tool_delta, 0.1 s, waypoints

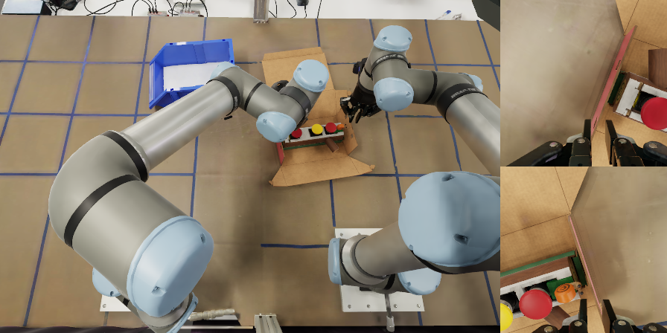R 353 823 438, 4 99 -15, 99 -7 -14, 17. L 113 823 373, -9 100 -3, 87 9 49, 16. Camera 959, 1 95 31, 100 -1 0

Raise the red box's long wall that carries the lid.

R561497490506477545501 L530491497498499450500
